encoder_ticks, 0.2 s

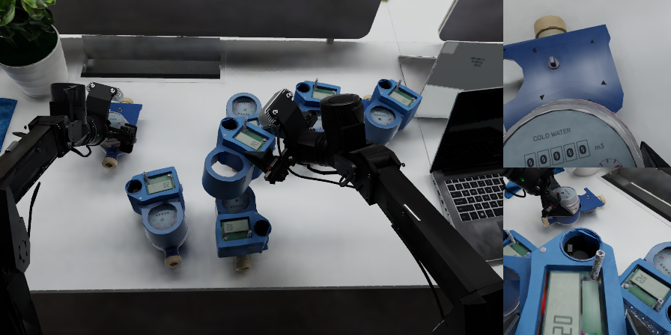R joints 23 101 85 -20 -35 -17, 426 -27 219, 38 78 -50, 86 -49 -12, 69. L joints 3 119 91 -22 10 15, 545 299 59, 58 -16 -80, -26 -97 0, 86. Camera -1 0 871, 50 -2 -87, 3 -100 4
2311,3193,3016,1821,1650,1853,69,2085,3407,3085,1793,2167,2218,86

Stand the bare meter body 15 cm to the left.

2311,3193,3016,1821,1650,1853,49,2084,3409,3089,1788,2183,2223,88
